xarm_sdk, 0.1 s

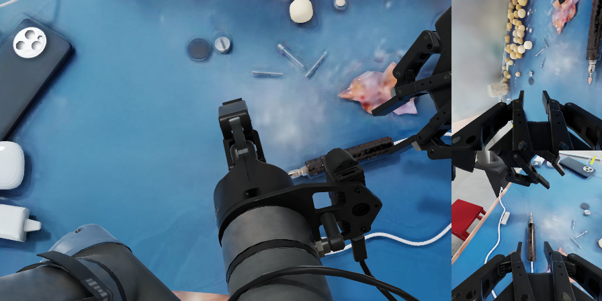R 360 -103 91, -24 60 -76, 93 38 0, 41. L 347 63 118, 77 22 -60, -56 -23 -80, 35. Camera 148 16 723, 27 9 -96, 8 -99 -7
right.set_servo_cartesian([360.4, -102.8, 90.5, -180.0, -40.3, 112.2])
right.set_gripper_position(395)
left.set_servo_cartesian([346.7, 63.0, 118.3, -126.9, -3.0, -71.9])
left.set_gripper_position(337)

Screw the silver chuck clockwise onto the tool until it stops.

finish()
